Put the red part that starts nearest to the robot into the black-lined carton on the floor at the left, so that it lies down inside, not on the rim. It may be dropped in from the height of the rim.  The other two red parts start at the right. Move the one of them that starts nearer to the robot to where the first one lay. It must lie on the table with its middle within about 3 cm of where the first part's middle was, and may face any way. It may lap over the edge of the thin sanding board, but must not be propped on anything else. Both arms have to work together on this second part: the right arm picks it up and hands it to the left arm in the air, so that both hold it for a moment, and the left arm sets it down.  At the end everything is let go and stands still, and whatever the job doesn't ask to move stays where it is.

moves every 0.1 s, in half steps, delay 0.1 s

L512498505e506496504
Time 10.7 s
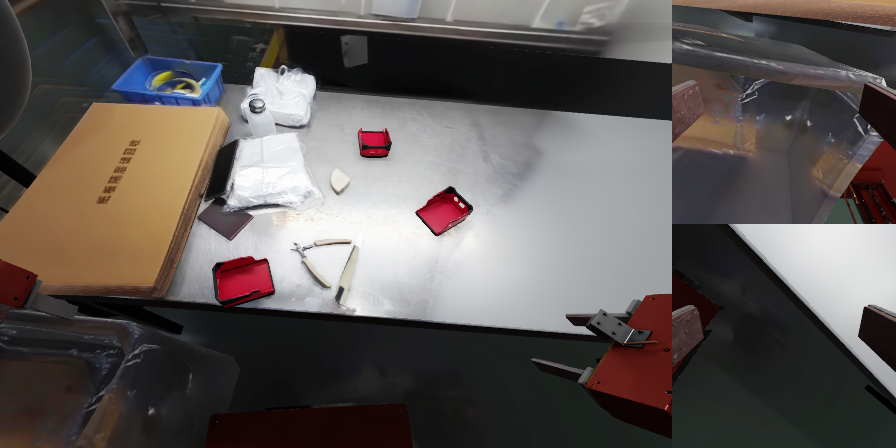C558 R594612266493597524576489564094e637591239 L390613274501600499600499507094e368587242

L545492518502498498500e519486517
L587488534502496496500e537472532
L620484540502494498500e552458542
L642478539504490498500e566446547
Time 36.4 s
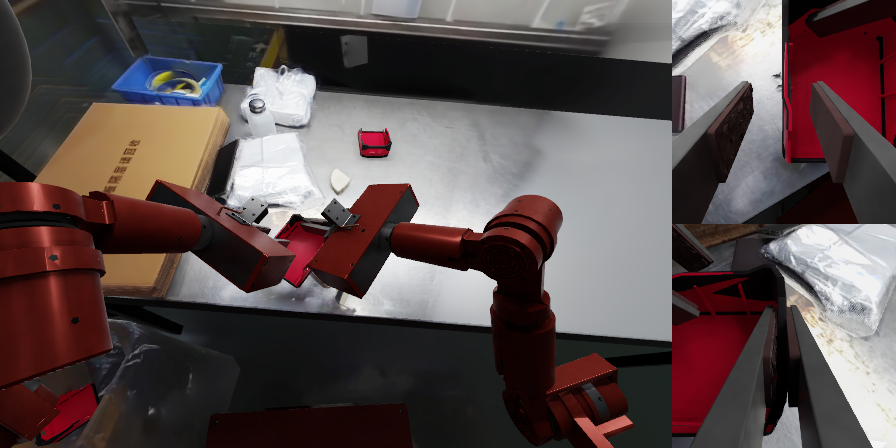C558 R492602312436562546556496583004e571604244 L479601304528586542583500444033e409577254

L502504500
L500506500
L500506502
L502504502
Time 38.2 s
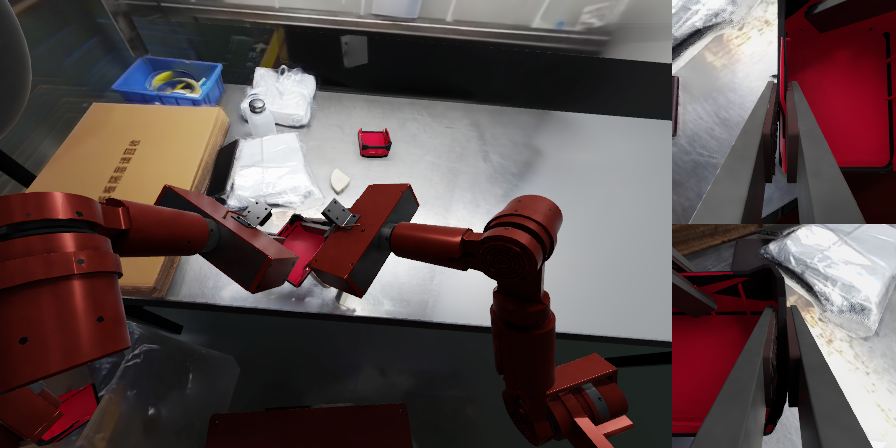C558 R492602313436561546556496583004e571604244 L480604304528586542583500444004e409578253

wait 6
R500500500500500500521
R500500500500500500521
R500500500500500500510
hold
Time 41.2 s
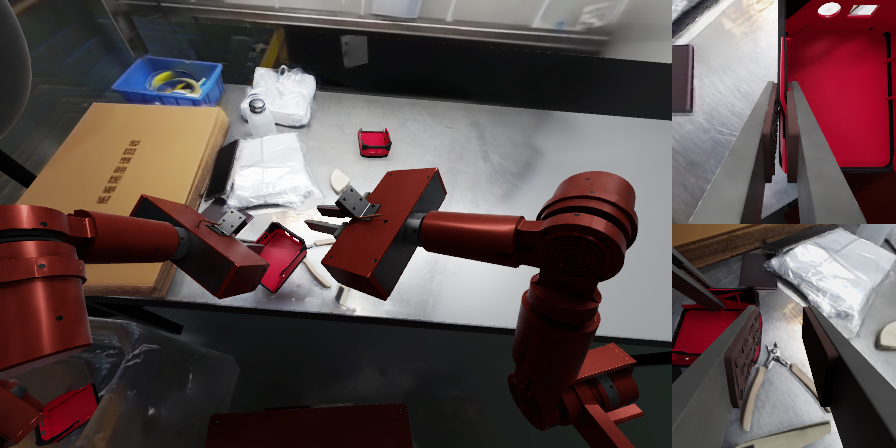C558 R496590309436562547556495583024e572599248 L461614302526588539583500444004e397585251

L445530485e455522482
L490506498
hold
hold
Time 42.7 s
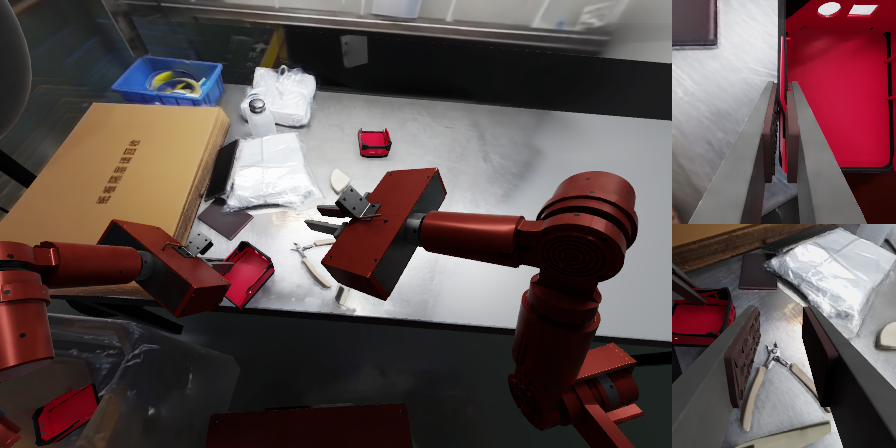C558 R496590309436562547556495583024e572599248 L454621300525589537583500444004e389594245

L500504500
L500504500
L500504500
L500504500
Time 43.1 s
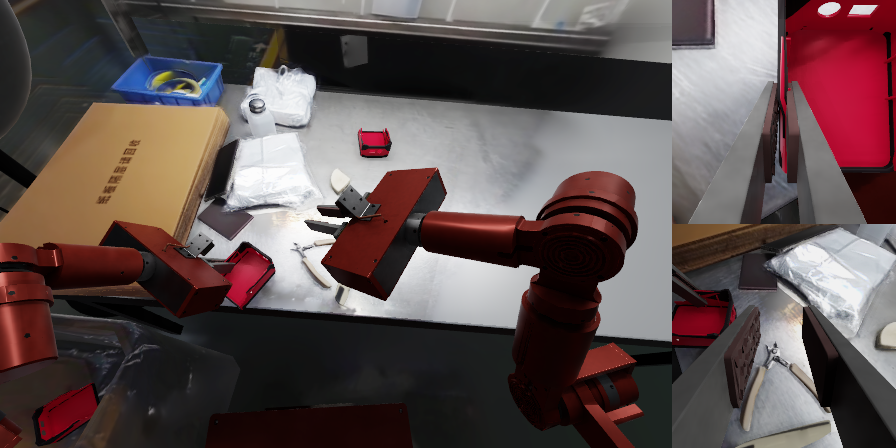C558 R496590309436562547556495583024e572599248 L454622300526589537583500444004e389594245

L500506500e508512494
L500506500e510512494
L500506500
L500504500
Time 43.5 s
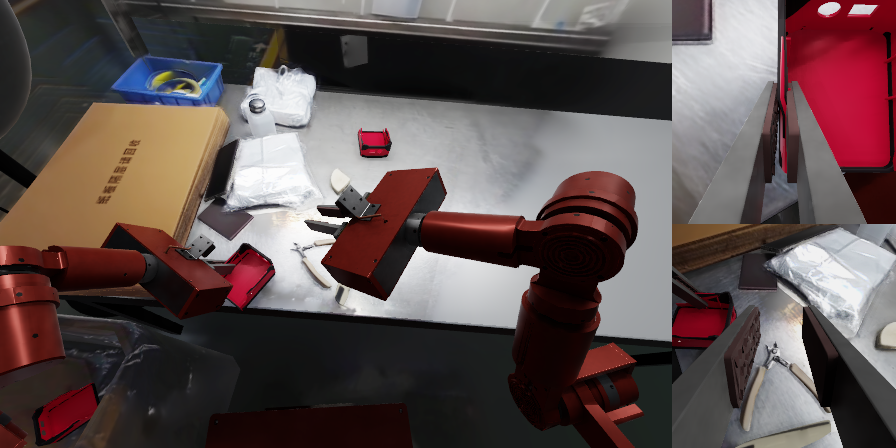C558 R496590309436562547556495583024e572599248 L454623300525589537583500444004e389596244

L500504500
hold
hold
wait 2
L500500500500500500540
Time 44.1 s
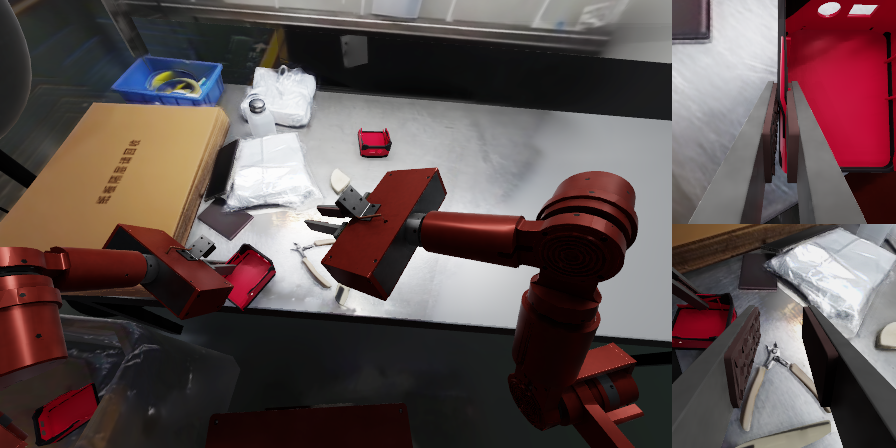C558 R496590309436562547556495583024e572599248 L454624300525589537583500444011e389596244

L500500500500500500540
L500500500500500500526
L500500500500500500506
hold
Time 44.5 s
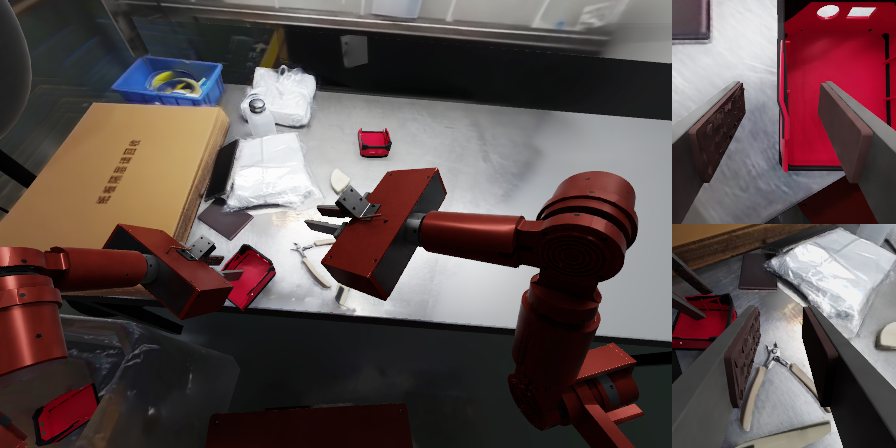C558 R496590309436562547556495583024e572599248 L454624300525589537583500444043e389596244

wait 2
L498488498
L496476496
L496472496
L496474496
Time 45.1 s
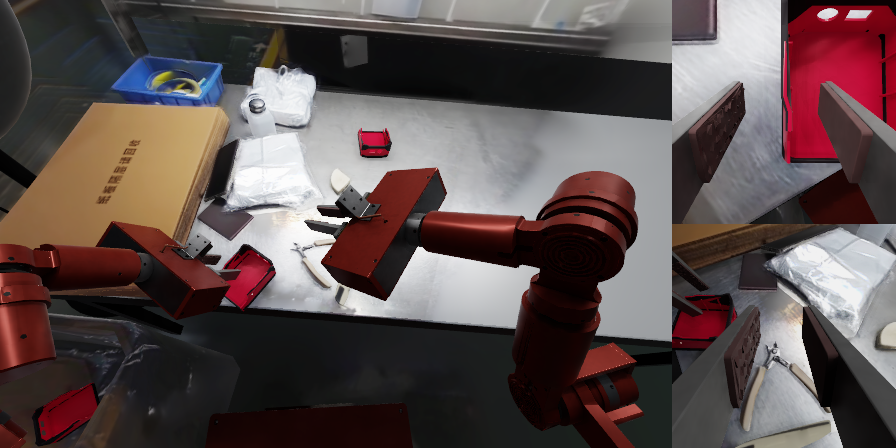C558 R496590309436562547556495583024e572599248 L453620299525589537583500444043e390594245

L496474496
L496474494
L498472494
L498472496
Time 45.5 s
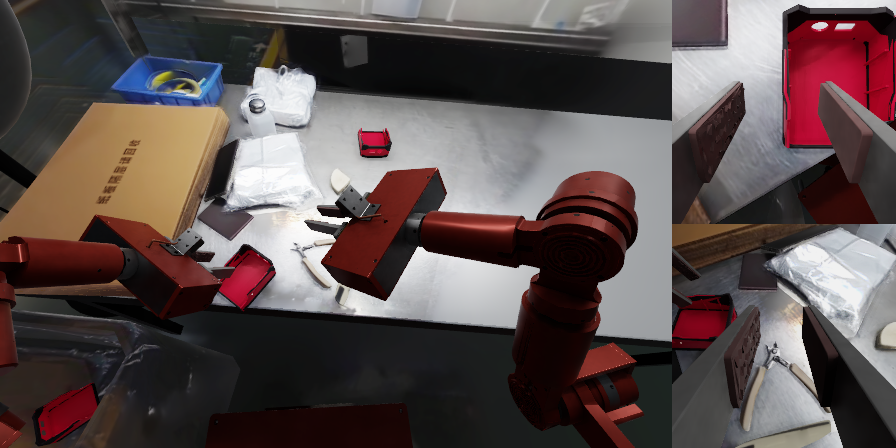C558 R496590309436562547556495583024e572599248 L453614298525589537583500444043e390591247

L496472496
L496474496
L498486498
L500496498
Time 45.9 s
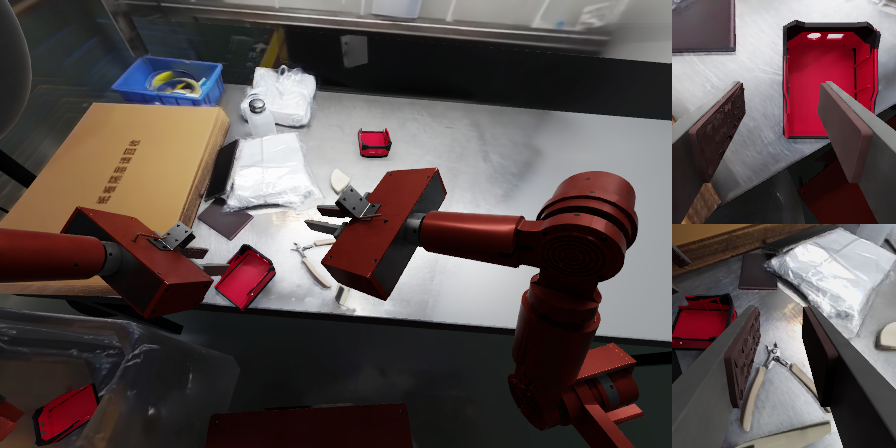C558 R496590309436562547556495583024e572599248 L452610297525589537583500444043e391589248

hold
hold
hold
hold
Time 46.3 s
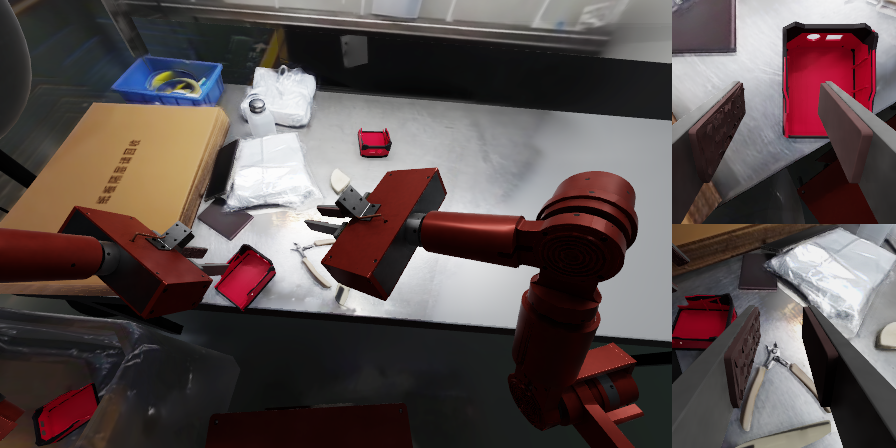C558 R496590309436562547556495583024e572599248 L452610297525589537583500444043e391589248

hold
hold
hold
hold
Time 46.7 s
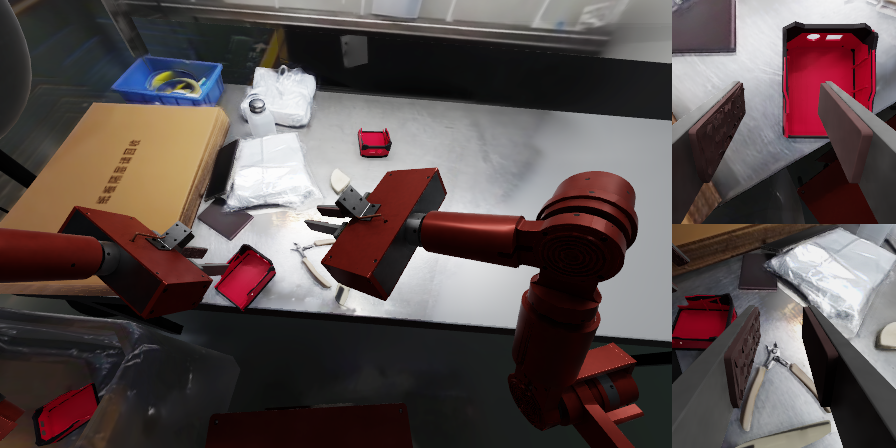C558 R496590309436562547556495583024e572599248 L452610297525589537583500444043e391589248

hold
hold
hold
hold
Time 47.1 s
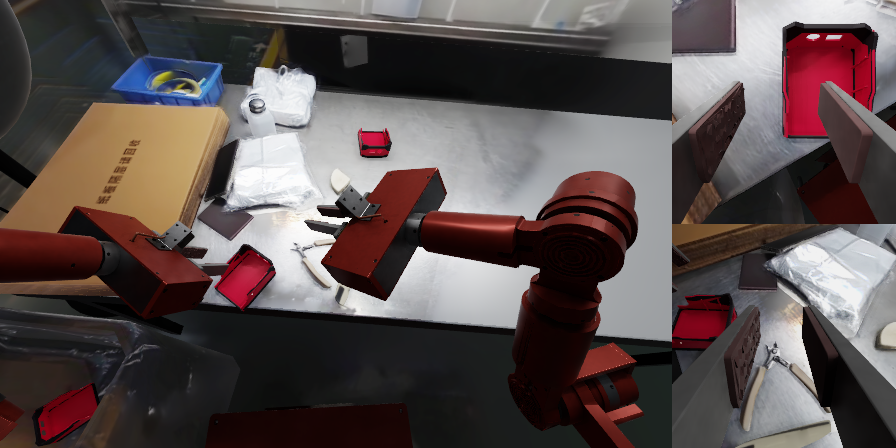C558 R496590309436562547556495583024e572599248 L452610297525589537583500444043e391589248

done
